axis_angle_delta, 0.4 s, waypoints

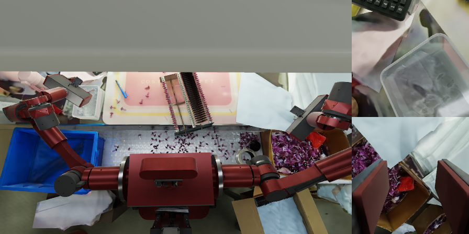R 252 -511 377, 31 -39 -87, 67 -56 49, 36. L 448 413 279, 58 -2 -81, -50 -80 -34, 92. Base. Camera 65 -20 1036, 28 0 -96, -2 -100 0

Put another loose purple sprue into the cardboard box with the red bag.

right position: 7.2 11.0 2.7; rotation: 0.78 -0.18 -0.59 12.1; gripper: 3.6
left position: 0.0 0.0 0.0; gripper: 9.2
base: 0.0 0.0 0.0
